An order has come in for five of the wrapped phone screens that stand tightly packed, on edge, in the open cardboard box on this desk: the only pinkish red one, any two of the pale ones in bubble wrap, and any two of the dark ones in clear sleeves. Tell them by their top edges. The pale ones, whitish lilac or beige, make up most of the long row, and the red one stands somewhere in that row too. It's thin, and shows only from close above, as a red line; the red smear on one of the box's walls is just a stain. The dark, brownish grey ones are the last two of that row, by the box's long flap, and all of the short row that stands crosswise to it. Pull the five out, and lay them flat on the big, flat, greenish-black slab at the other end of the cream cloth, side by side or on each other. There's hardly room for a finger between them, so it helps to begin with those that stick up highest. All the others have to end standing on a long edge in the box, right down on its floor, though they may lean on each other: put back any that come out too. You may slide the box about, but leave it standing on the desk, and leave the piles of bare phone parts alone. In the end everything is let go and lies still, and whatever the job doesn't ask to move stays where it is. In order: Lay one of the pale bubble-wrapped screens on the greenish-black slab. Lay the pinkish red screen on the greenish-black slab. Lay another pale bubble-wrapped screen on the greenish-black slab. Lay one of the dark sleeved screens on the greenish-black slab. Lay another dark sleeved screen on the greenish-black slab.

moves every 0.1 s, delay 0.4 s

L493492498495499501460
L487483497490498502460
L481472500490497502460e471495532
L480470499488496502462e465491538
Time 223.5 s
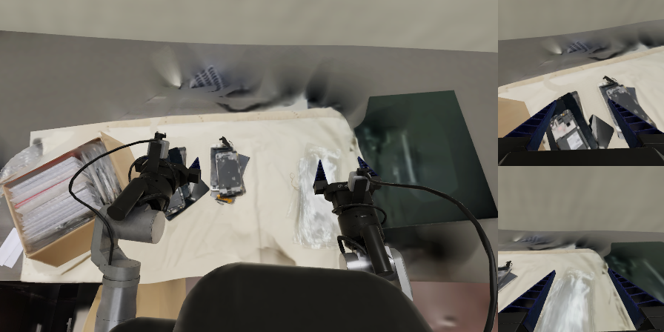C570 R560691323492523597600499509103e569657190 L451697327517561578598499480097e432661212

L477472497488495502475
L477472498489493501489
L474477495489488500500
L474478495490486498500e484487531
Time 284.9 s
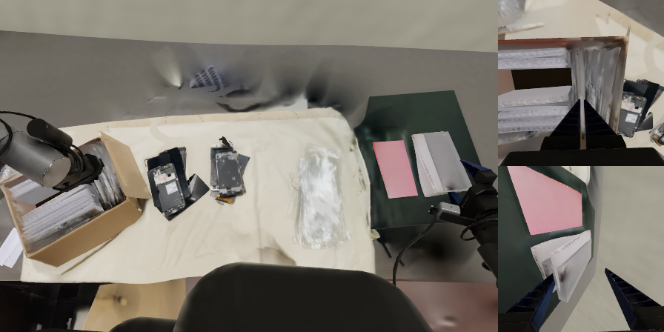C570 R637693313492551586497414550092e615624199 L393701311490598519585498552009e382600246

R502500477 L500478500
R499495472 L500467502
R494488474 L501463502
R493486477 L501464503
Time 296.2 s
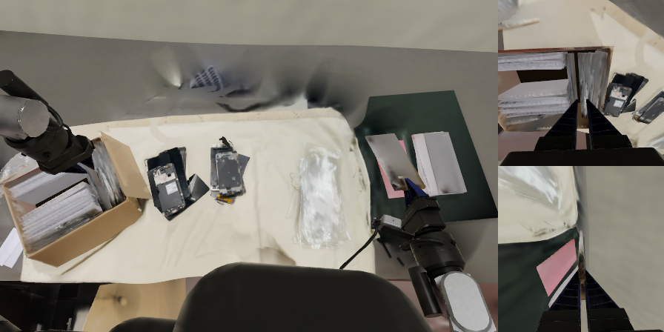C570 R603691308491535593501406535009e593641181 L393691315501600502585498552019e387603254

R507504500501501499491 L493505498
R506503500 L493504499
R506503501 L493505499
R506503501500500499491 L494505499
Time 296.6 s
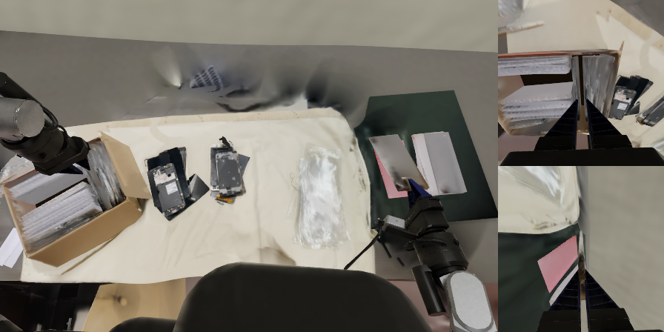C570 R606693308491535593500406535009e590644182 L390693315501600502585498552019e387604254

R504502501 L496504498
R502500501 L499502498
hold
hold
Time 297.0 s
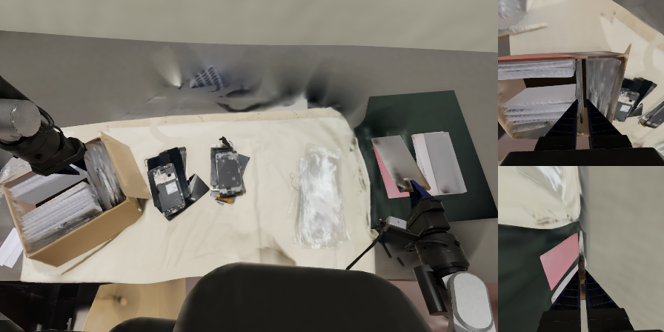C570 R608695308492535593499406535009e588646183 L387694315501600502585498552019e387604254

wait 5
R500502501497500500540 L499509499
R500503502493500499540 L499516498
R498503501494499498540 L499515496
R495504499495498499540e534471510 L499511498
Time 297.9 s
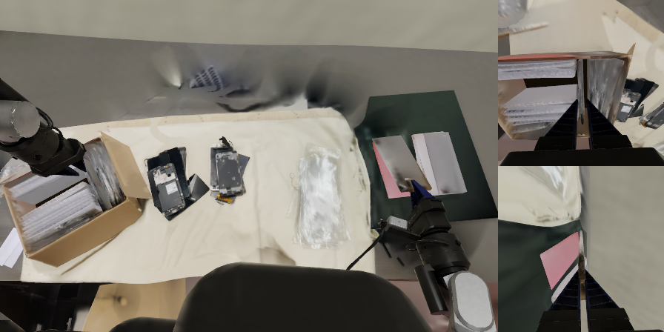C570 R609695309492535593499406535014e592643184 L387695314502600502585498553019e387605254

R497505499495499500540 L499511500
R498504500495499498527 L500510500
R496504500496499499510e526472519 L499508499
R497503500496499500500e521476519 L499508500
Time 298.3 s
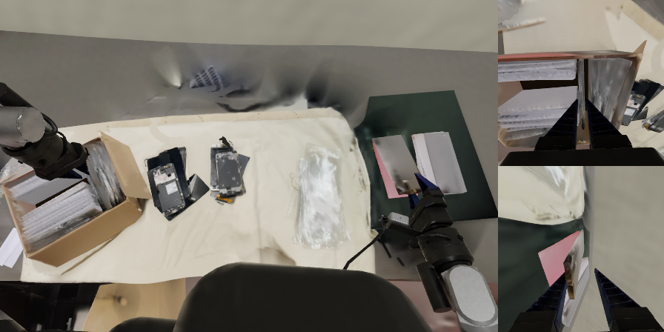C570 R609696309493542590499409542075e603634187 L387700314502600502585498553019e388607254

R497503500496498499500 L499508499
R498502501496499499500 L500507500
R499502501 L499506500
L500503500
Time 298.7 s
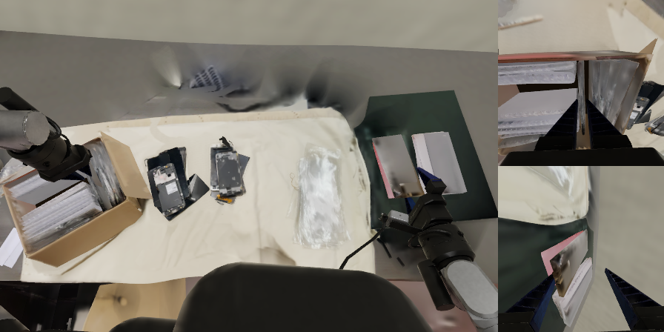C570 R609697310493547588498412547093e612625192 L387703314502600502585498553019e389609255

R499501499
hold
hold
hold
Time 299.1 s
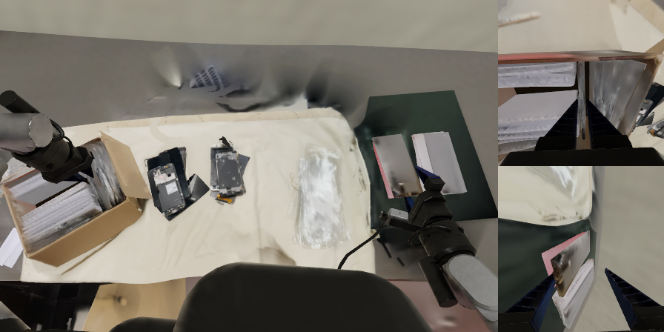C570 R608697310492550586497413550093e616620196 L387705314502600502585498553019e389610255

hold
L500500500500501500482
L500500500500501500482
L500500500500500500491
L500500500500500500491
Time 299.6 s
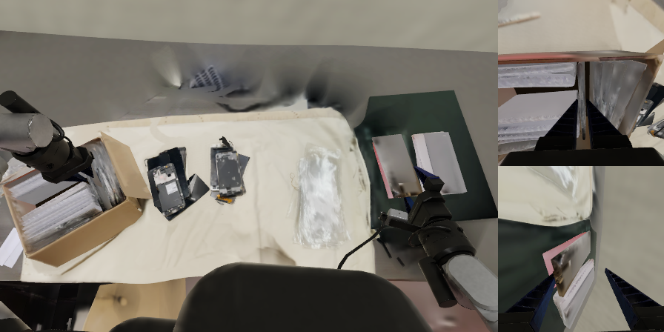C570 R608697310492550586497413550093e616620196 L387705314501600502585498553019e389610255

L500500500500500500491
R501500488 L502491501
R503500477 L504482502
R499496470 L503470504
R495488472 L503464504
R493487477 L501467503
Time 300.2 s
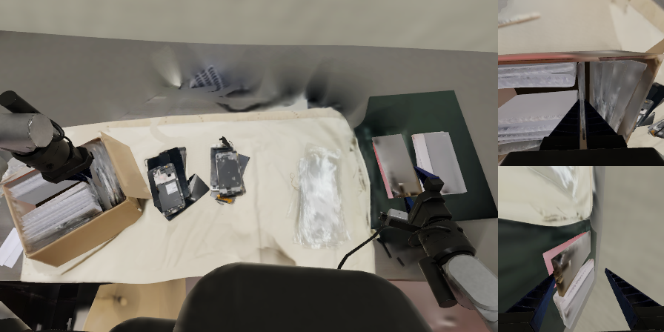C570 R608697309492550586496413550093e616620194 L387705313501600501585498552011e389609255

R484475487 L502461502
R474461494 L502450502
R466458497 L501451505
R467462495 L502460503
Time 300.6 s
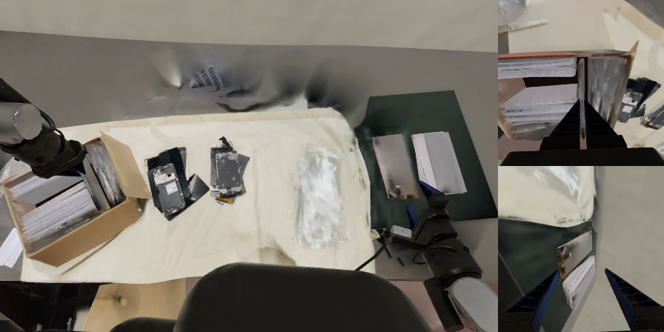C570 R606692297493550586497413550093e616612188 L387691313501600501585499552010e386602253

R481478498 L502478502
R492493499 L501492503
hold
hold
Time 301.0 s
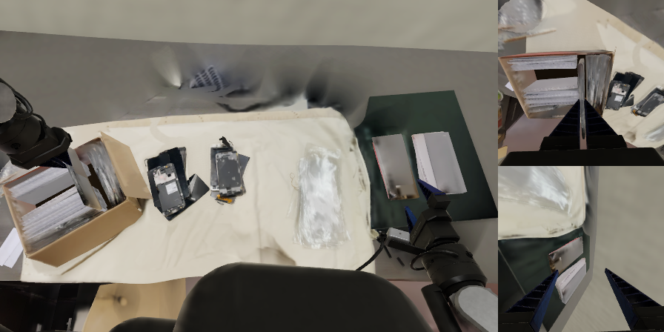C570 R597678296493550586497414550093e620601190 L388675313501600501585499552010e385596252

hold
hold
R492499501498498504460 L512499502500498499491
R483498502496497508460 L523498502500496498491
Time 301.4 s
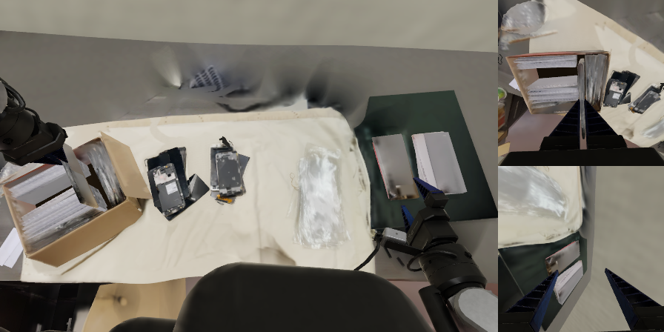C570 R594676296492550586497413550093e621596192 L388673314501600501585498552010e384594252

R476495503494496511460 L531498503500496497491
R472494503494495513477 L533498503500495496491
R471493503494494514490 L535498504500494496491
R471495502493495514500 L535498504500494497491
R472494503494495513500 L536498503500495496491
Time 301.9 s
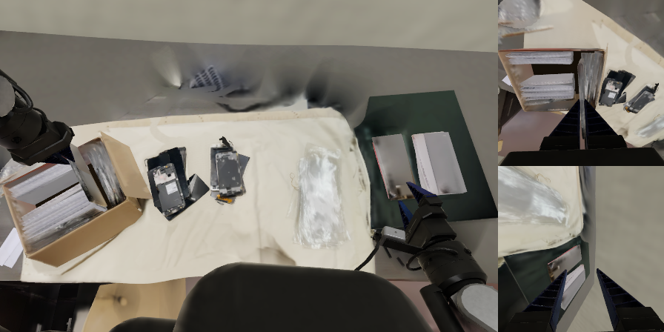C570 R587675297482554582506417556043e622593195 L397673314504600501581496558010e385595253

R471494503494495513500 L535497503500495496491
R473494503494495513500 L534497504500495497491
R473494503494495513500 L535497504501495497491
R473495503493495513500 L535498503500494496491
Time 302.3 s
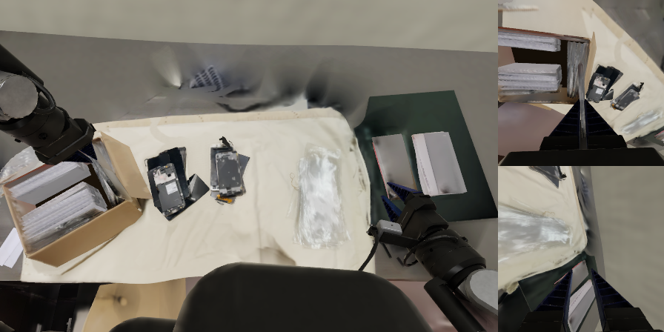C570 R576673297467556576516424563038e623589200 L409673315509600501576493565010e386596255

R473495503493495513500 L535498504500494496491e506511507
R473494504494495513500 L535498504501495496491e507512508
R473495504494495513500 L534499502500495497491
R473495503494495513500 L534499502500494497491
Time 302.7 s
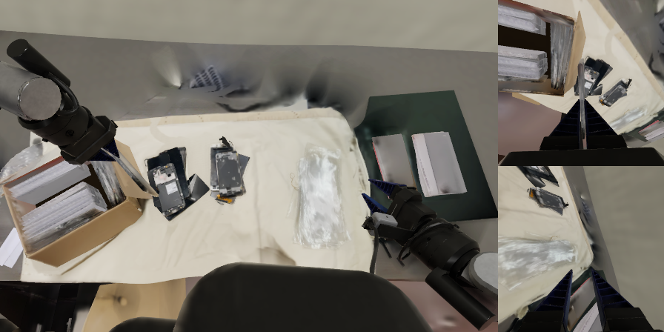C570 R565671298451555568526435571038e623590204 L423672316513599502569490572010e388598257

R473495503494495513500 L535498503500495496491
R472494503493495514500 L534498504500495496491
R472494504493496514500 L534498504500494497491
R473495504494496513500 L534498503500494497491
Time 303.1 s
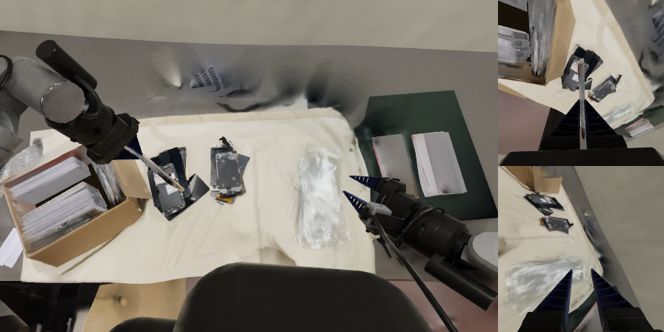C570 R553669299436549558531447579038e623593209 L437672317518598503561486578010e391602261

R472496503494495512500 L534499503500495497491
R472497504494496511500 L534498503501495497491
R472498505495496510500 L535498503501494496491
R472499506496496509500 L534498503500494496491
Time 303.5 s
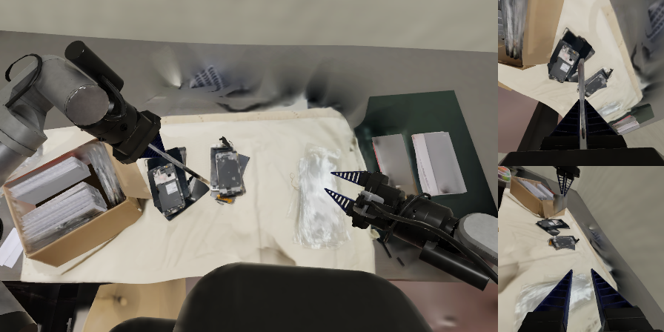C570 R541667300423540550535462585038e623600215 L451671318523597504553484583010e395604264

R473501507496497508500 L534499503500495497491e515512510
R473502507497498506500 L534498502500495497491e516512510
R473503508498498505500 L535497500500495496491
R475504509498499503500 L531495500500496497491
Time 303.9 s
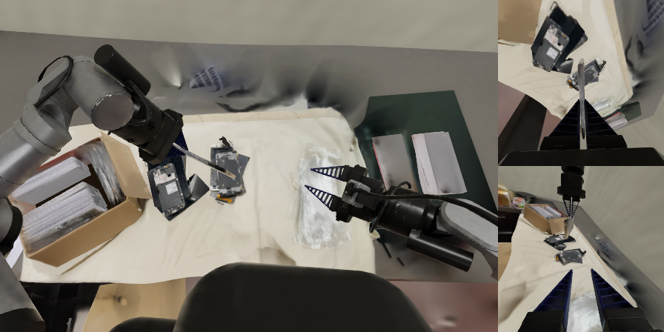C570 R530666302415532542535473590038e621608222 L465671319527596506544482588010e400607268

R480505508499499502500e492507518 L527495498
R484504506 L521496498501499499491
R491504503 L511498498
R492502502 L509498497
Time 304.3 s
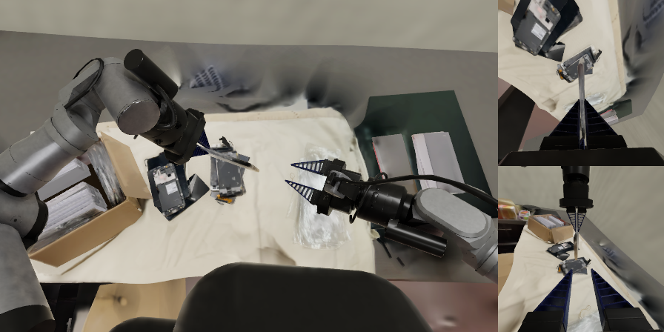C570 R519667306412527539534479592038e617614228 L478670320531595508536481591010e406611272

R492503503 L510497497
R492502503 L511497497500500500491
R493502503 L508498498
R494502503 L507498498
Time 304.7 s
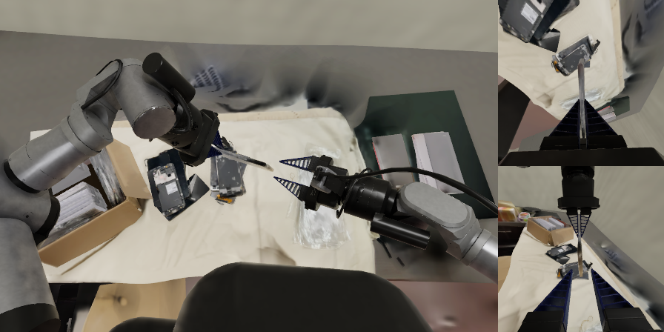C570 R515668308411526539534479592038e615616233 L484669319531595509535480591010e409611274

R494503502 L507498498
R494503502 L507498498
R494502502 L506498497500499500491
R497501502 L504499498
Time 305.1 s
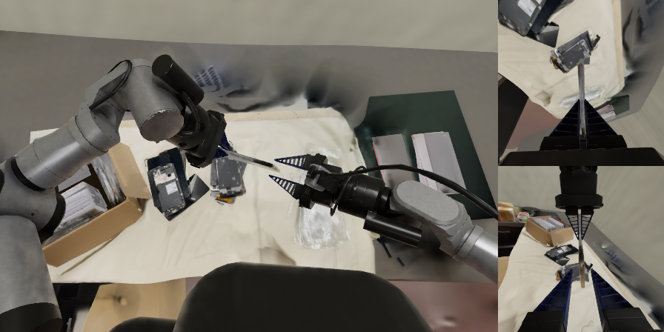C570 R512668309411526538534479592038e614618235 L487668318531595509535480592010e411612275

hold
hold
hold
hold
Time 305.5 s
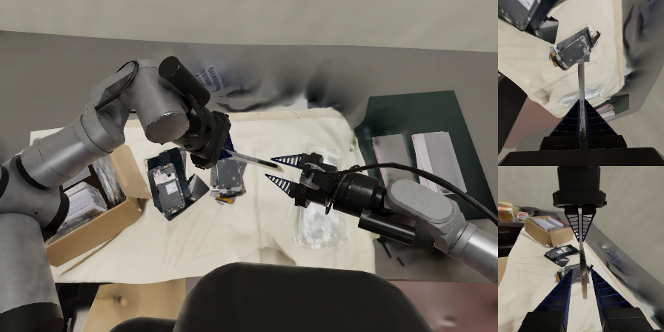C570 R510669310411526538534479592038e613618236 L490667317531595509534480592010e412612275

R499500500499500500462
R499500499499500500462
R500500500500500500476
R500500499500500500491
R500500500500500500491
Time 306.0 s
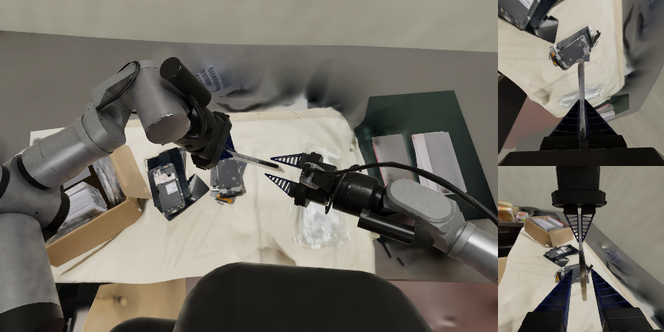C570 R510669310411526538534480592023e612618237 L490667317531595509534480592010e412612275

R500500500500500500491
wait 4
R510497496 L491493502500500500531
R520495492 L482487503500500500531
R529496493502502497491 L473484504500500500524
R531497494504503495491 L471486501500500500506
R533501497505505492491 L468489501
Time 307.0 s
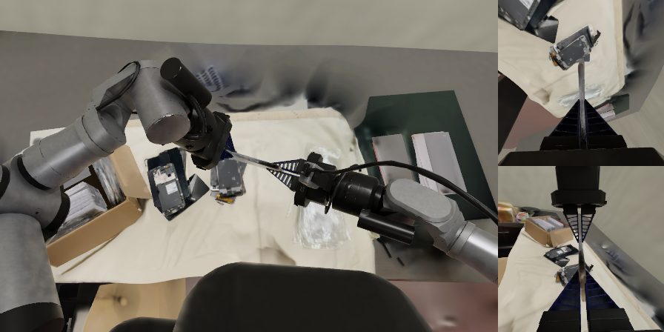C570 R511669309411526538534480592009e614617235 L489667317532595509535480592017e411611275

R533504500507506490491 L468490499
R533505501508506488491 L470492499
R533506502508507488491 L473493499
R532506502508507488491 L485496499
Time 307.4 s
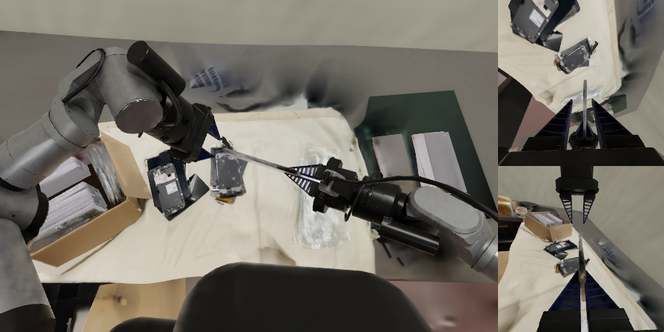C570 R524668306415531543536473589009e618612227 L477660318531594510534479592040e404607272

R532507502508507487491 L494500500
R533506502508507487491 L499501499
R533506502508507488491
R533506502508507488491
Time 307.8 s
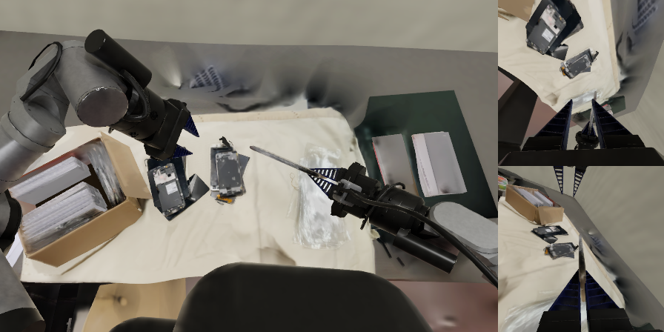C570 R538671307426539555538457582009e621606220 L468657319531595510534479592040e399604268

R534506502508507488491
R534506502508507487491
R533507503508507487491
R532507503508507488491
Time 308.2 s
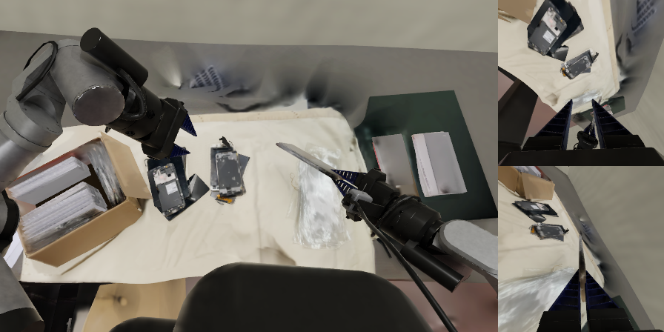C570 R551674308440545567536440572009e622604213 L468657319531595510534479592040e398604268

R533506502508507488491
R535507502508508488491
R535507503508508488491e494517479
R535507502508508488491
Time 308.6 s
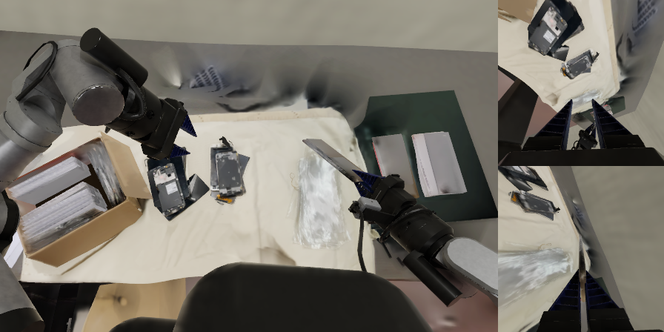C570 R565676309456546577529426561009e622605206 L467657318531595509534480592040e398604268

R536506503508508488491
R536509502508507488491
R535510502507506489491
R535513501505505490491
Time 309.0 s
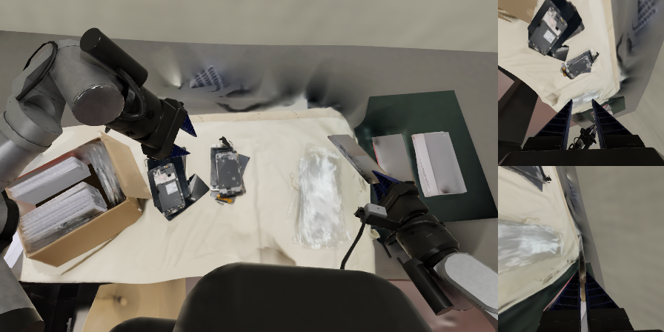C570 R579679309472543586520415549009e620611198 L467657318531595509534480592040e398604268

R534513501505504491491
R522509500503503495491
R519510499501503497491
R518511501502501496491
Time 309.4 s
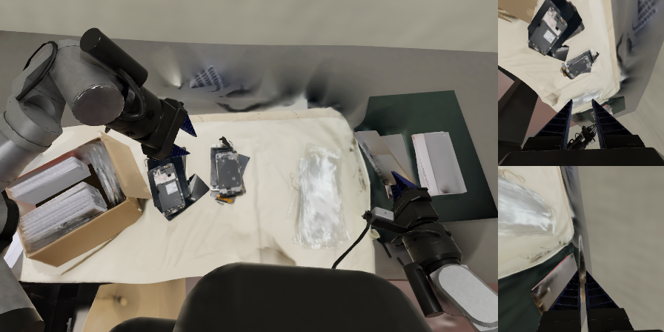C570 R592683310485537592508408539009e615619191 L467657318531595509534480592040e398604268

R520513500502501496491e480523490
R515507499
R511505500
R509506500500500499491
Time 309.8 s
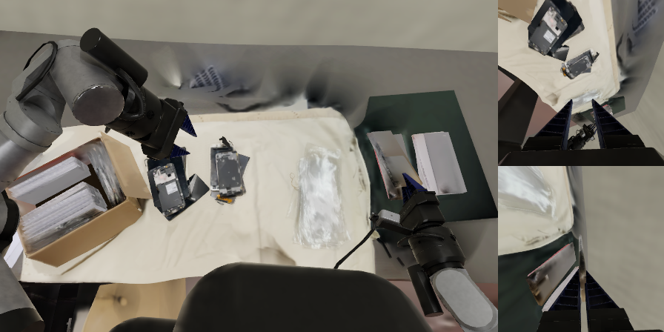C570 R599687310489535593502406535009e610626187 L467657318531595509534480592040e398604268

R509507500
R507506500
R507505501500500498491
R506505500
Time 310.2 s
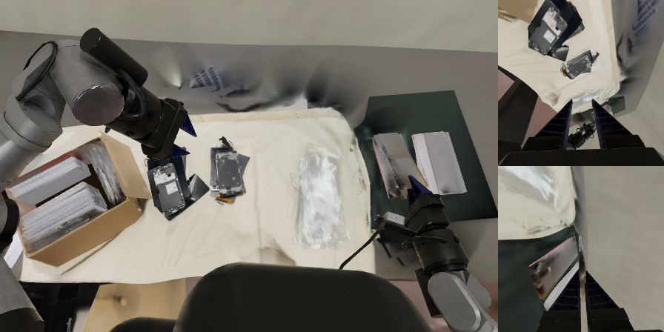C570 R605690309491535593501406535009e608629188 L467657318531595509534480592040e398604268

R506503500
R506504500
R504502501
R502501500
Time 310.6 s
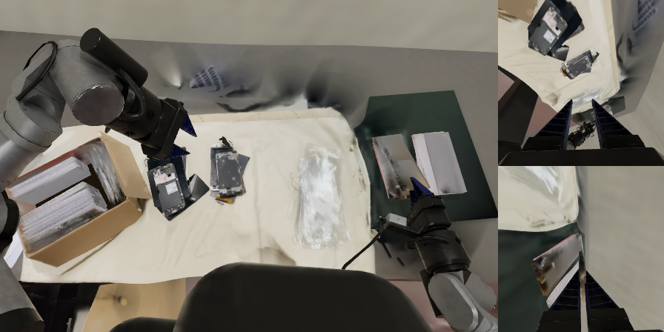C570 R607692309492535593500406535009e610627190 L467657318531595509534480592040e398604268

hold
hold
R501501500499500499540
R501501501498500499540
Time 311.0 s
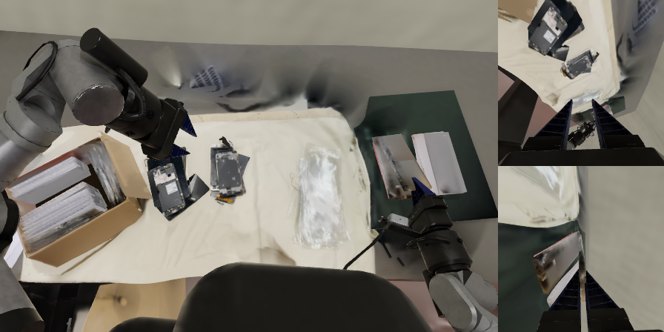C570 R608693310492535593499406535009e611627191 L467657318531595509534480592040e398604268

R500500501498500500540
R500499501498500500540
R500500501498500500540
R500500502498500500527
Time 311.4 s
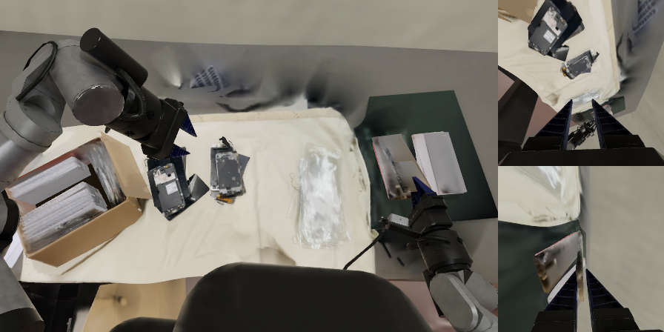C570 R608694310492537593498407537045e611627191 L467657318531595509534480592040e398604268

R500500502498500499510
R500499501498500500500
R500499501498500500500
R500499502497500499500e491509495
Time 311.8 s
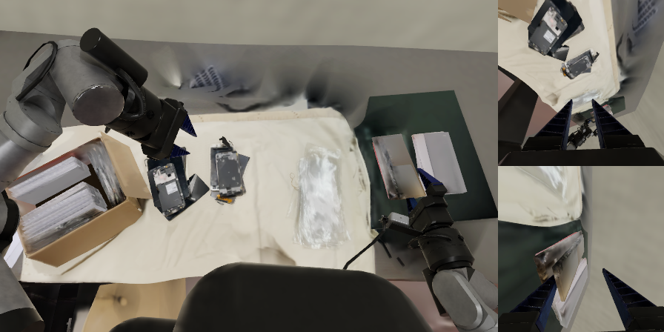C570 R608694310492540591498408540091e610628190 L467657318531595509534480592040e398604268

R500499502
R507497501500501501500e515485507
R503498500e526475511
R499502499e513487506
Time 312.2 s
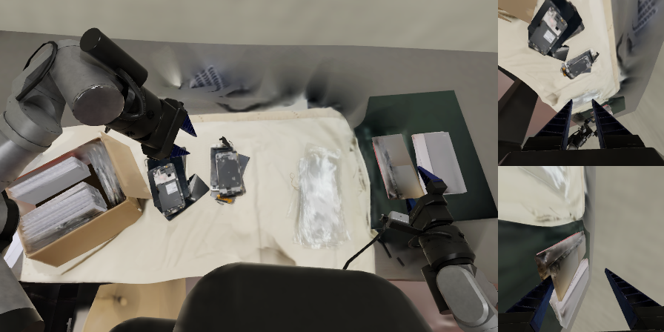C570 R607695310490543590497410543092e607631188 L467657318531595509534480592040e398604268

R499502500e503497502
hold
hold
hold
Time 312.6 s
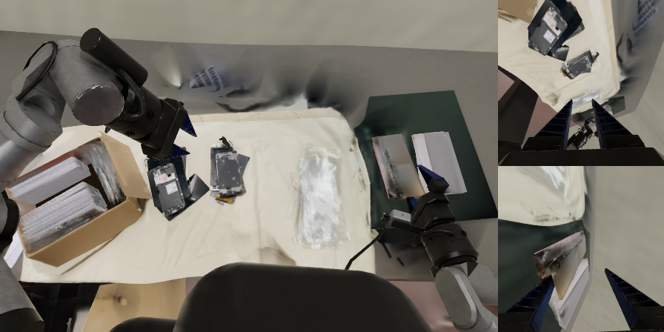C570 R608694310490543590498410543092e606632187 L467657318531595509534480592040e398604268

hold
hold
hold
hold
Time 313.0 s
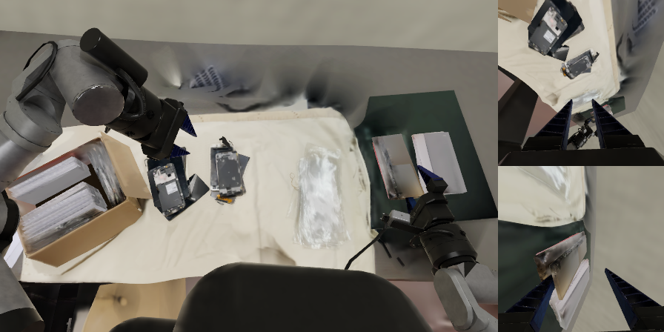C570 R608694310491543590498410543092e606632188 L467657318531595509534480592040e398604268

R502500488497500499500
R503500477494500499500
R499495469491500499500
R495488468490501499500
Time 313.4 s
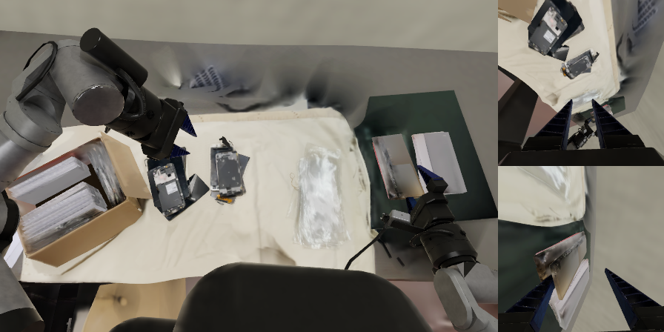C570 R608694311491543590498410543092e606631186 L467657318531595509534480592040e398604268

R496487478494501499500e486499476
R487475490
R477464496498500500500
R474457498498500500500
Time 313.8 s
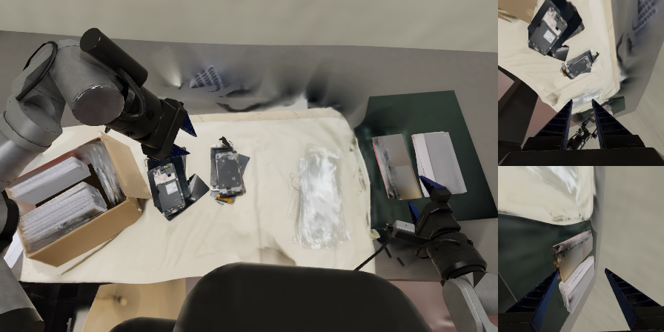C570 R608693299492554584497416554092e604629179 L467657318531595509534480592040e398604268

R475458498498500499500
R485475499
R494490501
hold
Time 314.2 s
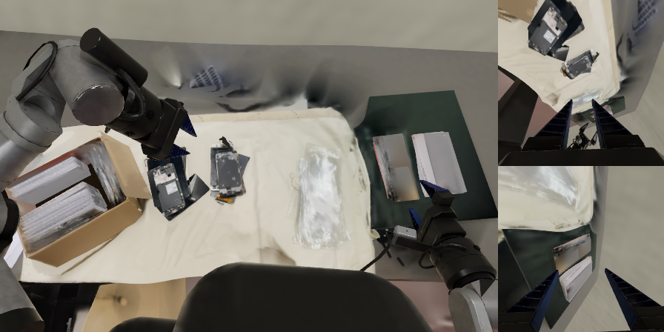C570 R601681296493558581497419558092e598630172 L467657318531595509534480592040e398604268

hold
hold
hold
hold
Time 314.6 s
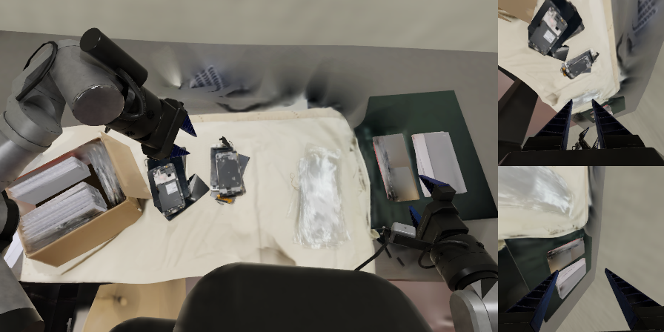C570 R598675296493559580496419559092e596631171 L467657318531595509534480592040e398604268

hold
hold
hold
hold
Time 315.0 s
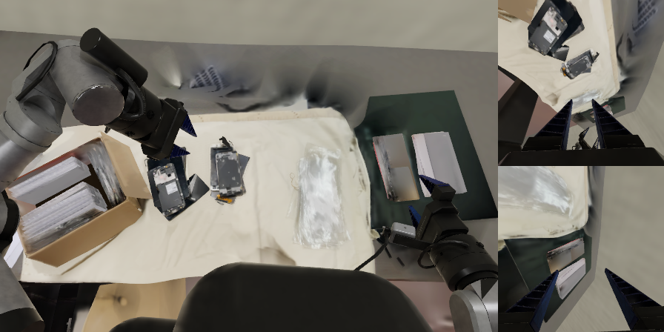C570 R598675296493559580496419559092e596631171 L467657318531595509534480592040e398604268

hold
hold
hold
hold
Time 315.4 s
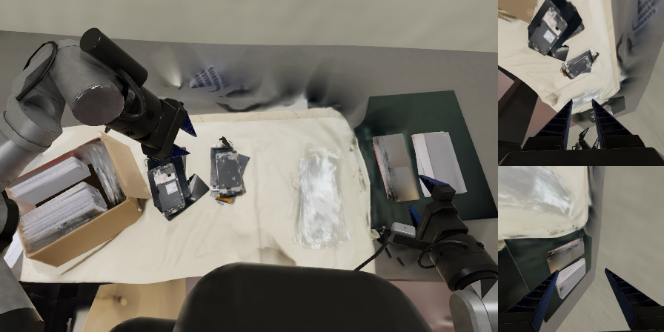C570 R598675296493559580496419559092e596631171 L467657318531595509534480592040e398604268

done
